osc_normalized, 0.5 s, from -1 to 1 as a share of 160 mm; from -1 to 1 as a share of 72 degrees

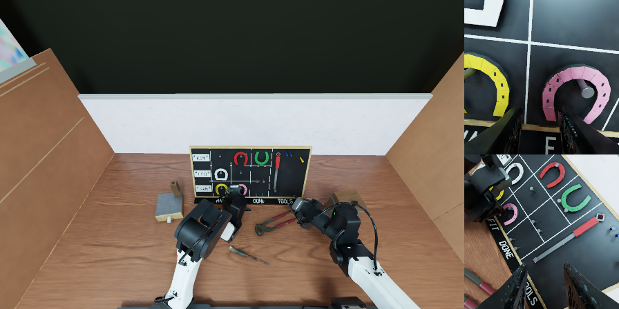R 323 -144 220, 78 57 -26, 59 -52 62, 33. L 458 79 58, 94 2 -34, 5 -100 7, 30. Camera -44 65 849, 69 3 -72, 2 -100 -2

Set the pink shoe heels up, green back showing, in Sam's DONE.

[0.000, 0.000, 0.000, 0.000, 0.000, 0.000, 0.29, 0.041, -0.002, -0.013, 0.000, 0.000, 0.000, 0.37]
